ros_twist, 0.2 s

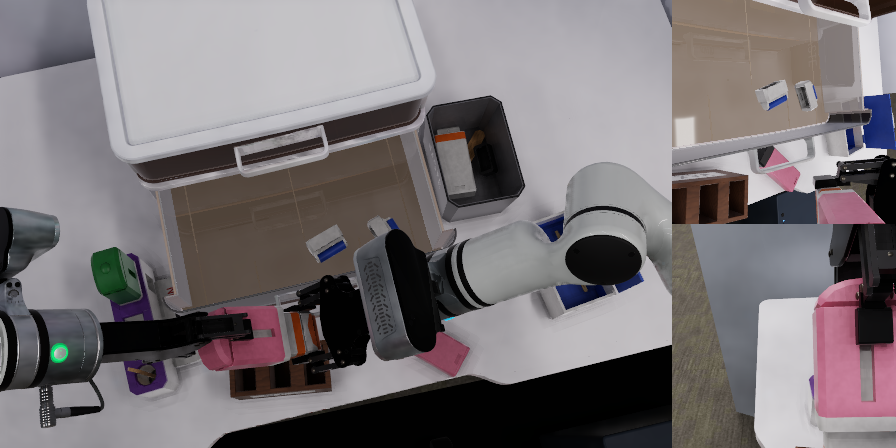R 259 39 241, 1 72 -70, 100 -1 1, 44. L 263 110 311, -1 -71 -71, -1 -71 71, 33. Camera 159 27 978, 27 -6 -96, -21 -98 0

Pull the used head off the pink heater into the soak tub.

right_twist: {linear: {x: -0.006, y: -0.037, z: -0.039}, angular: {x: 0.00, y: 0.00, z: 0.00}}
right_gripper: {position: 0.000}
left_twist: {linear: {x: -0.001, y: -0.002, z: 0.001}, angular: {x: 0.00, y: 0.00, z: 0.00}}
left_gripper: {position: 0.001}
